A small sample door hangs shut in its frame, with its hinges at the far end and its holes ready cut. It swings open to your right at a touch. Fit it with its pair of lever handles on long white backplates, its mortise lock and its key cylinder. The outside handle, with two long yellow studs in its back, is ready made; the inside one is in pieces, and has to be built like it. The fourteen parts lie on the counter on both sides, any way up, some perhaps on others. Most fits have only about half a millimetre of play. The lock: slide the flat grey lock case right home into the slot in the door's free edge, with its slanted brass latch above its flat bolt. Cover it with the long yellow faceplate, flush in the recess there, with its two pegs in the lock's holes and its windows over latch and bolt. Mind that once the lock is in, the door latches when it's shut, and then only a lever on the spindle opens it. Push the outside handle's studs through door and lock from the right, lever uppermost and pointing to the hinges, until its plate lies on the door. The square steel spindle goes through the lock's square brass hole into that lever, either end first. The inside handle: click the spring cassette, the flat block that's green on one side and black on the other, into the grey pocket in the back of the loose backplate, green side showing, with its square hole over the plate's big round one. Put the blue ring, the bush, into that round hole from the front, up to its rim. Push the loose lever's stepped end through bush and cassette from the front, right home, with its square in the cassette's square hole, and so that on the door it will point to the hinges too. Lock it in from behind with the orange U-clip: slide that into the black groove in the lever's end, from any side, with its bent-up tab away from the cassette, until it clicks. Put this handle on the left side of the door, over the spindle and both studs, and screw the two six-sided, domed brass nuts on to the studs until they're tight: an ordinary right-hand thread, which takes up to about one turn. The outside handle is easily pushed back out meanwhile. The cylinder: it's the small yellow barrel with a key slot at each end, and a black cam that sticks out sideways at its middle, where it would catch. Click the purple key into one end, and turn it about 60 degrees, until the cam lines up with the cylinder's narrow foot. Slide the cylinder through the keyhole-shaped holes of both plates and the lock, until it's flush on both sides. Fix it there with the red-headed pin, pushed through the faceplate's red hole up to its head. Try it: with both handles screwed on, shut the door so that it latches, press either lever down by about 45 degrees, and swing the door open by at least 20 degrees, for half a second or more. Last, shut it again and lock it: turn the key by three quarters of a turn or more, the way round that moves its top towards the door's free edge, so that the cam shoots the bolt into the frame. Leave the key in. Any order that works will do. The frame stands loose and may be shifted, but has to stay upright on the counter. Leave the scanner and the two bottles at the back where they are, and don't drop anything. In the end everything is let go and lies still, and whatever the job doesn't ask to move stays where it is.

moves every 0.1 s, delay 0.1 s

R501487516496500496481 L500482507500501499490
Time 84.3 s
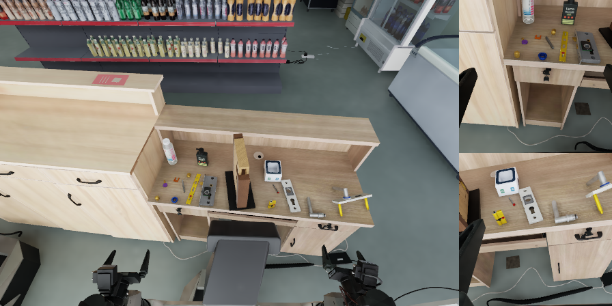C549 R586674302510520597598513487106 L418678302499514599600499501105

R502474531491499491481 L500463514500501499490
R508482539487501492472 L502461521499502499485
R509498526490501497480 L501479514499501499490
R512508524489500499490 L501486516497501498495
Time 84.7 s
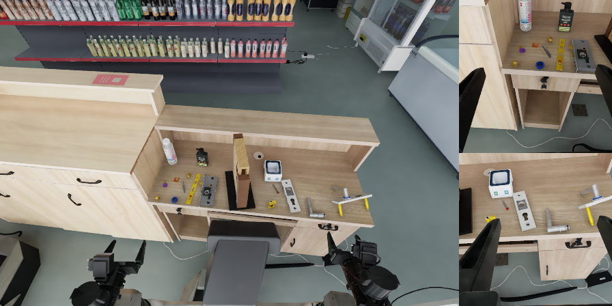C549 R586667312509529595599503490070 L418668308501516599600498499087

R521504527490503498500 L503483520496502498500
R534507530489507499481 L506483527495503499491
R530513529489501501481 L507488529494502499491
R534516527489503502490 L509491531493502499495
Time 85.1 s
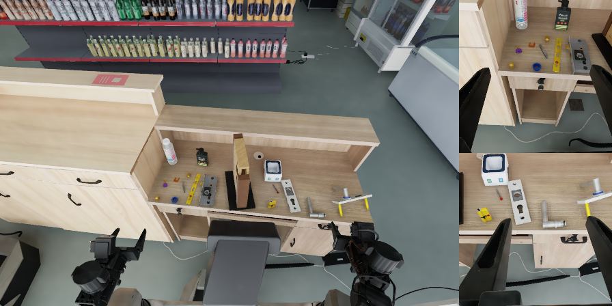C549 R593669322509540591600499491052 L418664317501524597600498500078

R524512517492503502500 L512493519497505499500
R510507507496501502500 L507498521496501500490
R503501502 L510502528494502500491
L512503530494502500495
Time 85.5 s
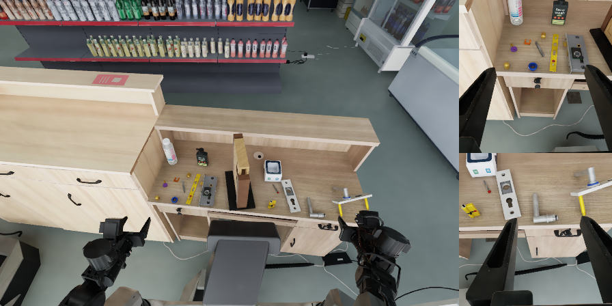C549 R599671326510546588599501489051 L424663326507532595600498494069

L513506529494501500490
L515508527494502500491
L515509525494502501495
L509504516
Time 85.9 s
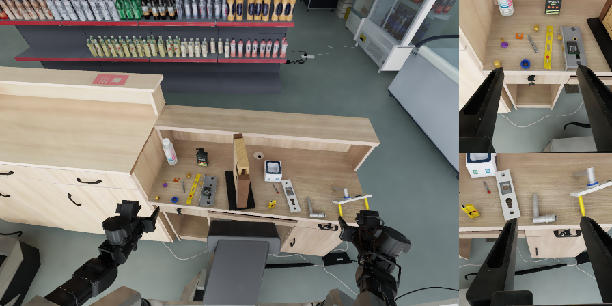C549 R599671326510546588599501489051 L430668337508542591600500491059

L508503512499501500491
L507503511499501500491
L508505511498500500495
L507503510499500500500
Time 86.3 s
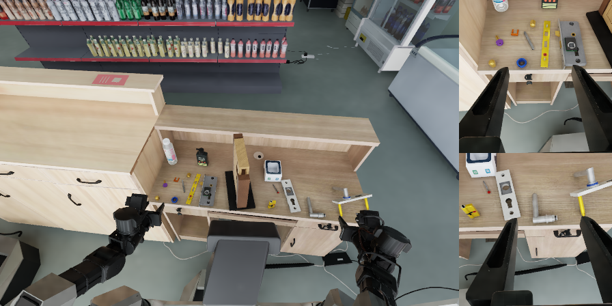C549 R599671326510546588599501489051 L433670341509544589600500490051

L506502508
L504501507499500500500
L504501506
L504501507499500499500
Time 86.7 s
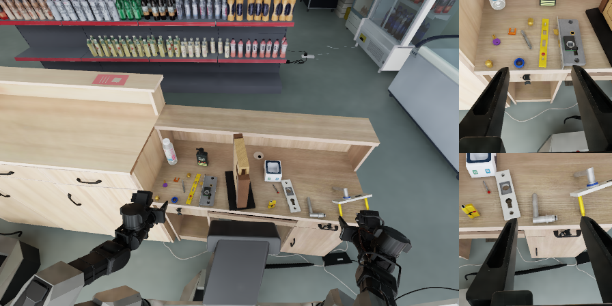C549 R599671326510546588599501489051 L434671343509546588599501489051

L504502506
L503500505
L501498503
L501497502
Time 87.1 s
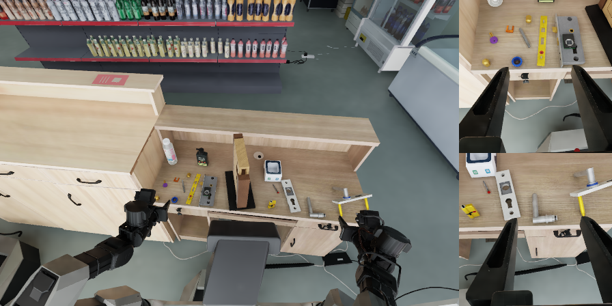C549 R599671326510546588599501489051 L435673344509547588599501489051

L500496501
L500496501
L500496501
L500496501
L500497501
hold
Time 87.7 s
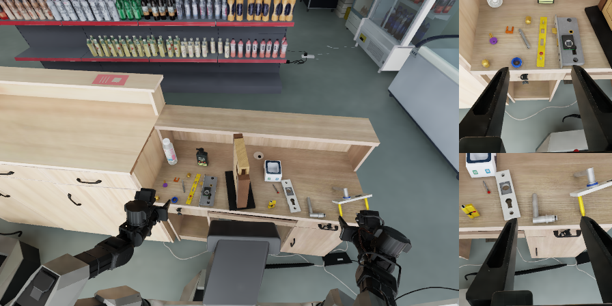C549 R599671326510546588599501489051 L435672345509547588599500489051

hold
hold
L506511509497500501500
L511522517495500502500
L514530521493500502500
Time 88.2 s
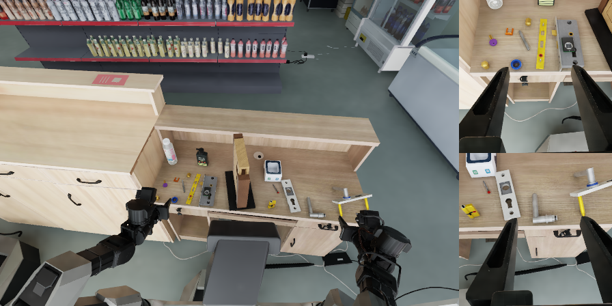C549 R599671326510546588599501489051 L438677349508550586599501490051

L515530520492500502500
L515529521492500502500
L515528521493500501500
L514529521493499501500
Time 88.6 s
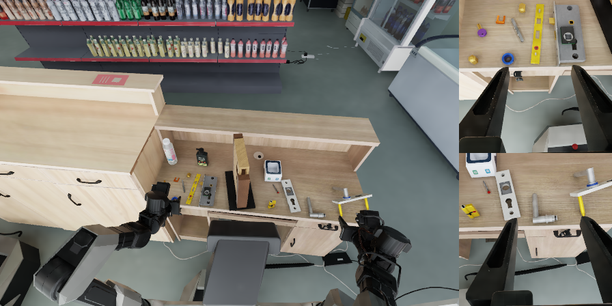C549 R599671326510546588599501489051 L444687357507558581600502491051

L514530520493499502500
L515529520493500502500
L515529520493500502500
L514529521493500502500
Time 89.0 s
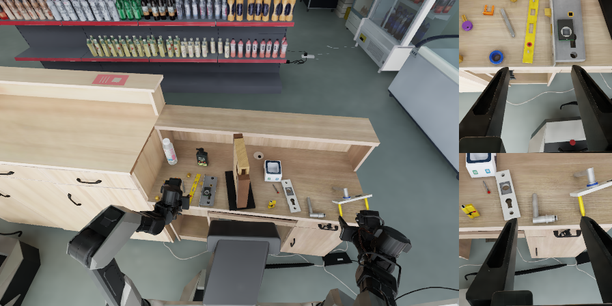C549 R599671326510546588599501489051 L450698365504564576600503491051

L514529519493500501500
L514529519493500501500
L515530520493500502500
L514529520493500502500
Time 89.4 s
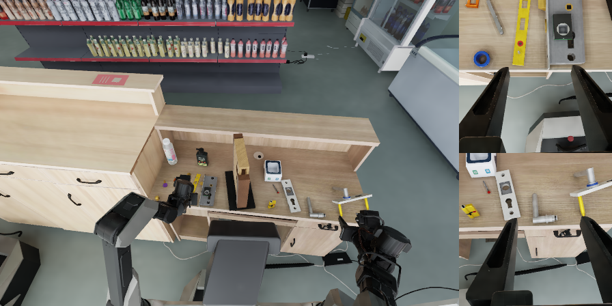C549 R599671326510546588599501489051 L455707372503570571600504492051

L514529520493499502500
L515529521493499501500
L515529520493500501500
L514529520493500502500
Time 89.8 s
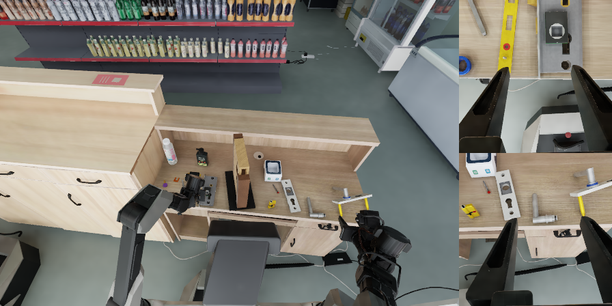C549 R599671326510546588599501489051 L461719381500577564600506493051

L514528520493500501500
L514526518494500501500
L509517512496500501500
L508515509497500501500
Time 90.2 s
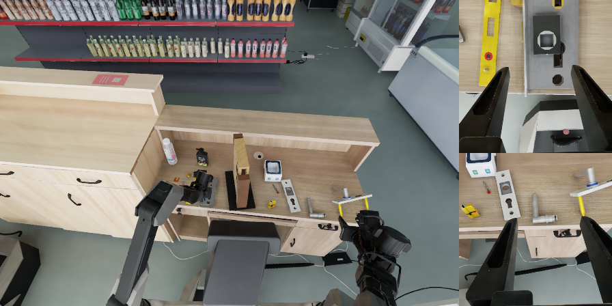C549 R599671326510546588599501489051 L466727387499581558599507492051

L507513509497500500500
L507514509496500500500
L505513507497500501500
L504510506498500501500
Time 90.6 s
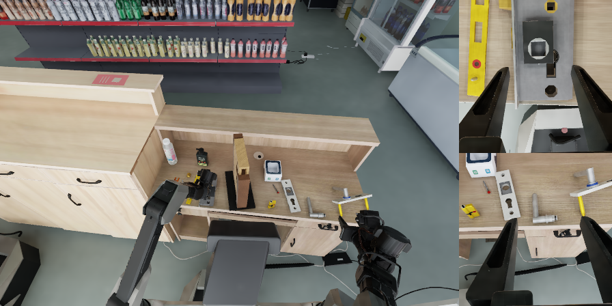C549 R599671326510546588599501489051 L468731390498583556599507492051

L503509504
L503508504498500500500
L503508503
L502508503498500500500
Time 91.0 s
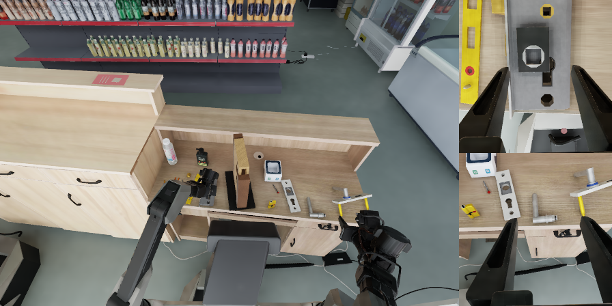C549 R599671326510546588599501489051 L469733392498584555599508493051

L502507502
L501505501
L500503500
L500503499
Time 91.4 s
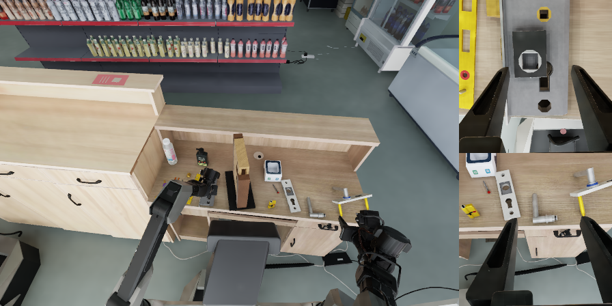C549 R599671326510546588599501489051 L470735392498584554599508493051

L500503499
L499503499
L499502499
hold
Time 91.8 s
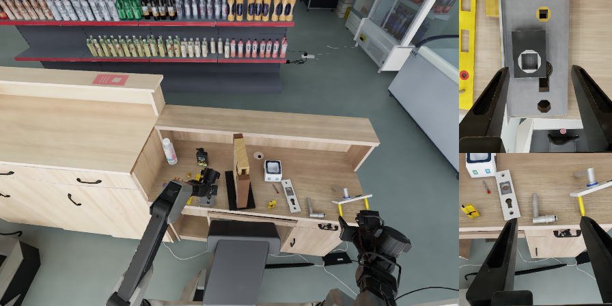C549 R599671326510546588599501489051 L470735392498584554599508492051

hold
hold
L496509501
L494515502499500500500
L494514501
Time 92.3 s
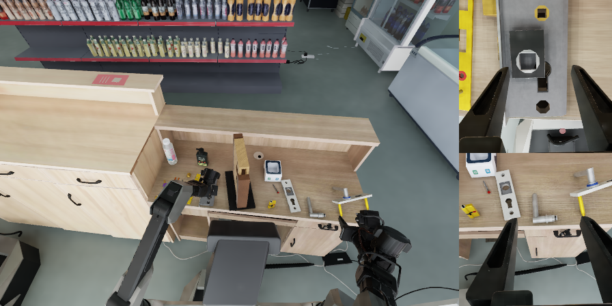C549 R599671326510546588599501489051 L470737392499585553599507492051

L494513502
L495510503
L496510502
L497508501
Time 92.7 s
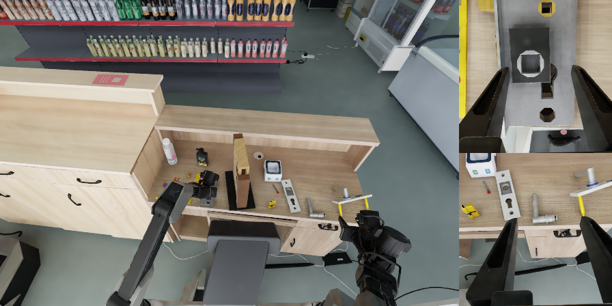C549 R599671326510546588599501489051 L469742393498585552599507492051

L498507501
L499507502
L498508502
L498508503
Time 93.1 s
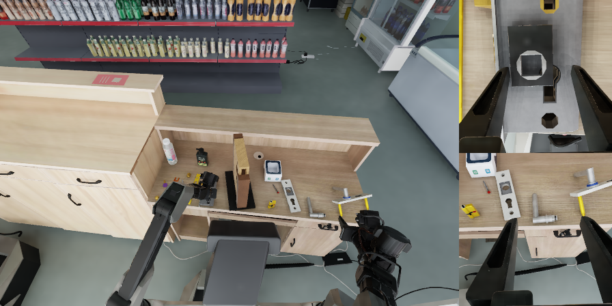C549 R599671326510546588599501489051 L468745393498585552599507492051

L499504503
L499501502
L499501501500500500482
L499501500500500500482
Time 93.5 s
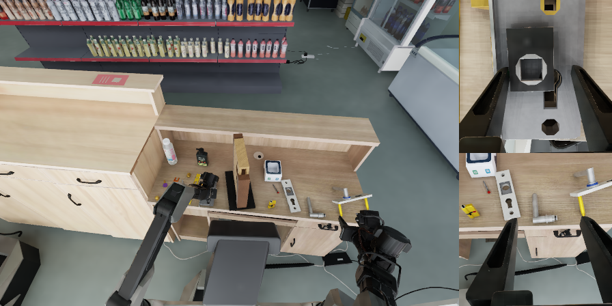C549 R599671326510546588599501489051 L468746394498585552599507492039

L499500500500500500490
hold
hold
hold
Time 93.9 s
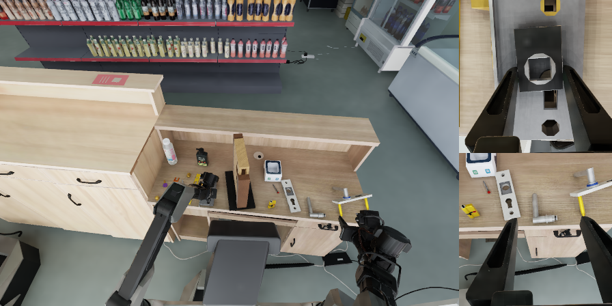C549 R599671326510546588599501489051 L468746394498585552599507492036

L499500501500500500465
hold
hold
hold
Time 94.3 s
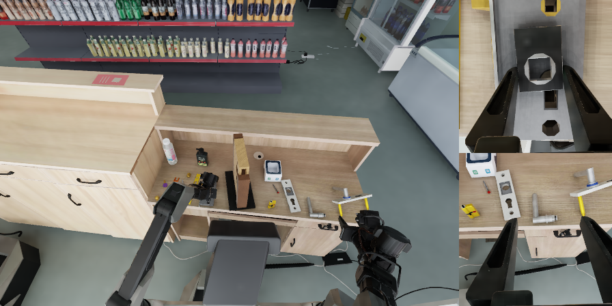C549 R599671326510547588599502488051 L468745394498585552599507492036

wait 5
R491500502496499505500 L501485499
R482500504491498510500 L503470499
R483498505494497508500 L504471501
R481497506493496509500 L508468499508505499490
R477499506490496512500 L511468491510511500490
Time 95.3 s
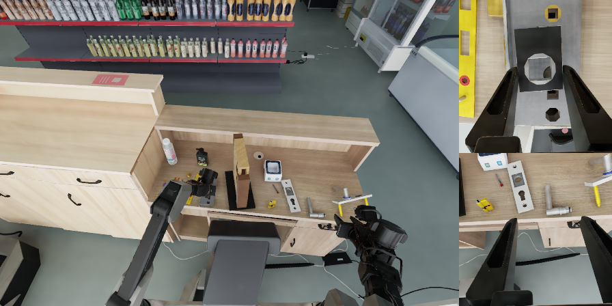C549 R593671328500557582598515489051 L468735394500583556599508488036

R473497509490495513500 L512470483511514501490
R472499508489495513500 L514472484512514501490
R471499508488494514500 L513476482511513501490
R472498508488494514500 L513477483511514500490
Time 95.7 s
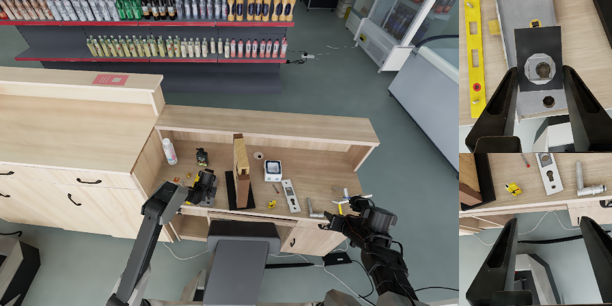C549 R583670330484567573594533490051 L472725388512572568595513471036

R473499508488494514500 L513476484512514500490
R473500507488495514500 L512476484512514501490
R473500507488495513500 L513476483512514501490
R473500507488495513500 L513475483512514500490
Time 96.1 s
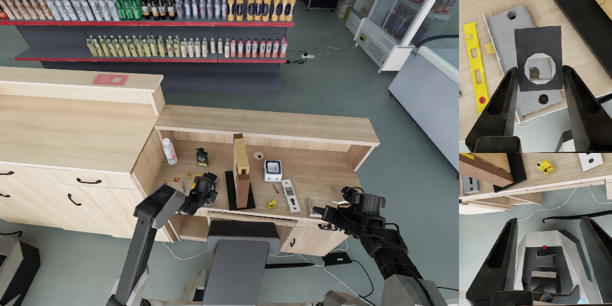C549 R574669333469572562587548489051 L476717383524561575588519457036

R473500507488495514500 L512476483512514500490
R474500507488495514500 L512476483512514501490
R474500507488496513500 L512477483511513501490
R474500507488496513500 L512476484512513500490
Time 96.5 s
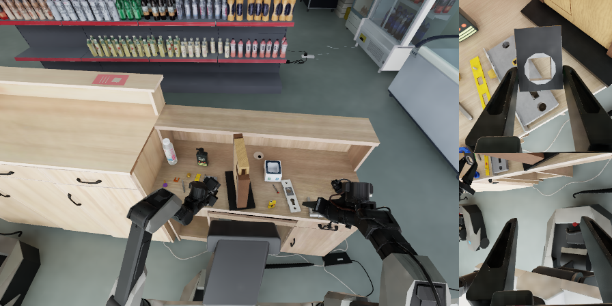C549 R563668336449571548575564484051 L481707377540547578576530443036

R474500506488495514500 L512475484512514500490
R475501506488495513500 L511476483512514501490
R475501506487496513500 L512475484512514501490
R474501506487496513500 L512476484512514500490
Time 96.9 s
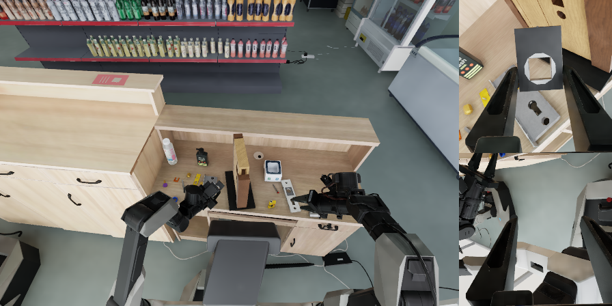C549 R554667338434566536563574478051 L484699372554536576565540435036

R474501507488496513500 L511476484512514500490
R474500507488496513500 L511476484512513501490
R474500506489495513500 L510475485512513501490
R474500506489495514500 L510475485512514500490
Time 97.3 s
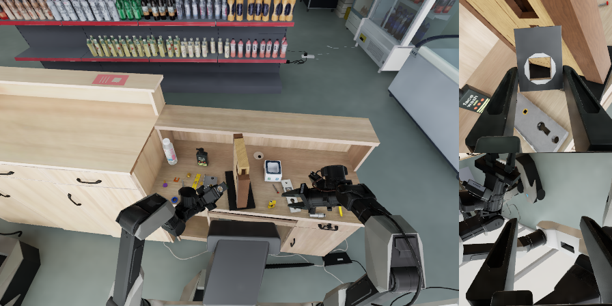C549 R543666341419554521546582468051 L489689365570523567549554431036

R475501506488496513500 L509475485512513500490
R475501506488496513500 L509476486512513501490
R474501506488495513500 L510475486512513501490
R474502505488495513500 L511474486512513500490
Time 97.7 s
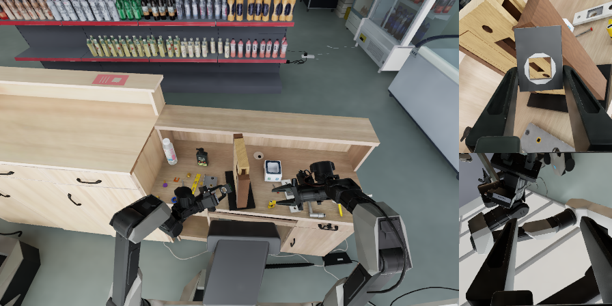C549 R535665343409541511533584458051 L493682359581515557536564432036

R474502505488496513500 L511474485512514500490
R474501504488496513500 L511474486512514500490
R473502502489495512500 L511475486512513500490
R475503501491496510500 L510477487510511500490
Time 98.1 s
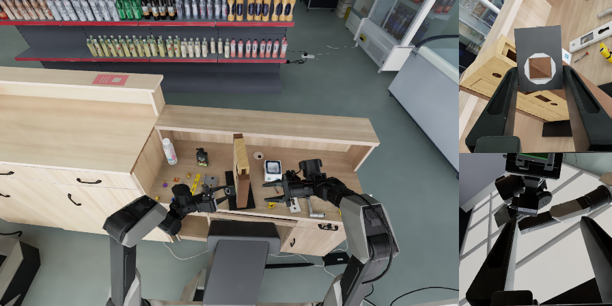C549 R524663347402521501517582445051 L497672353592506539521576439036

R479504500493497507500 L508482489508508500490
R483504498497497504500 L506485492506506500490
R485504497499498502500 L505488493505506500490
R487504497 L504489494505505500490
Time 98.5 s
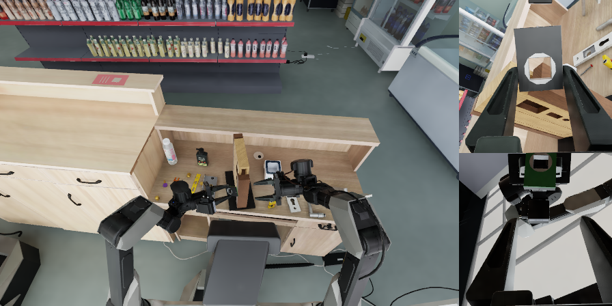C549 R518664347401515498513580442051 L498668350595504532515581444036

R489504497498499500500 L503491496503503500490
R491503498 L503492496503503499490
R491503498 L504491495503504499490
R491503498 L504492495503504500490
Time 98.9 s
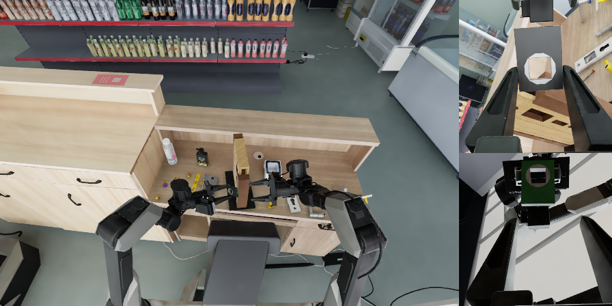C549 R515664347401515497514580441051 L499666349596503528513583445036

R491503498499500501500 L504491495503503500490
R494502498 L503493496
R497503497 L502495497
R499502498 L502497498
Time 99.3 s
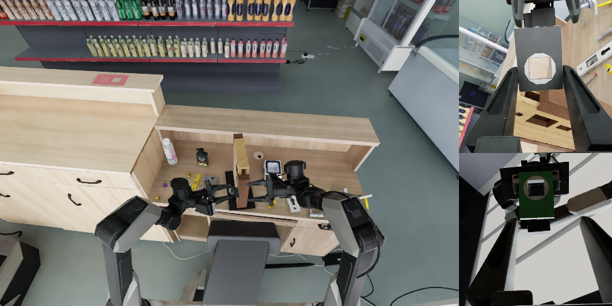C549 R513665347401514497513580441051 L500665348596503526512584447036

R499501499 L502497498
L501497498
L501497498
L501497498
L501498499
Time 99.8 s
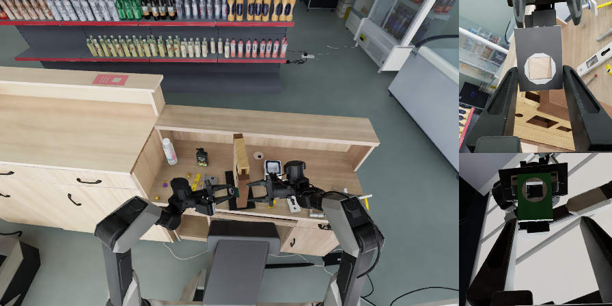C549 R513665347401514497513580441051 L500664348597502526512584447036

hold
hold
hold
R495498499500499499500
R491495499
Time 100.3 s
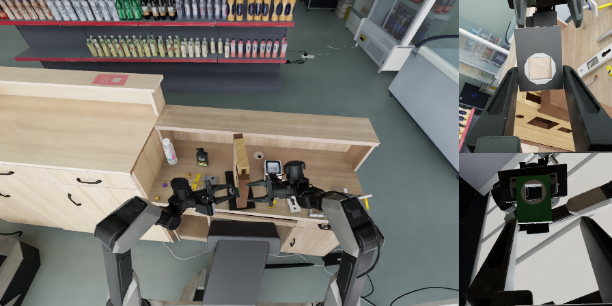C549 R512665347401515497514579440051 L500664348597502526512584447035

R489493500501498500500
R493495500
R495497500501498500500
R494497500
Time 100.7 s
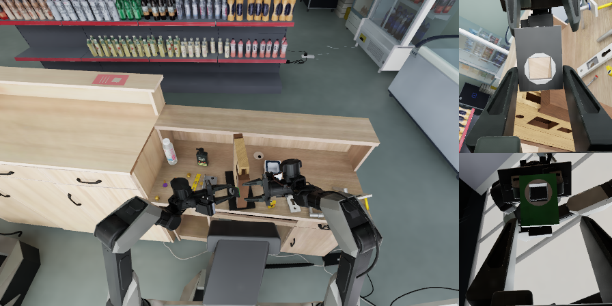C549 R509663346401515495515579441051 L500664348597502526512584447035

R493496500
R493496500501499500500
R493496500
R496497500
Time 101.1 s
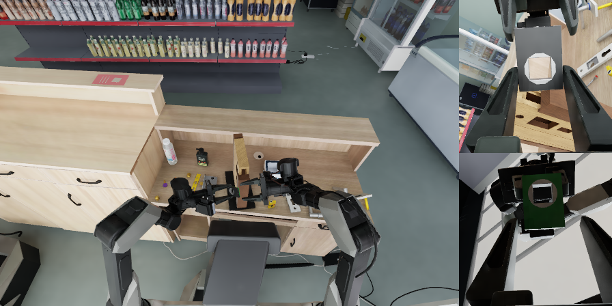C549 R506662346401515494516580441051 L500664348597502526512584447035

R498499500
hold
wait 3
R497499501502499500500
R494500501503499500500
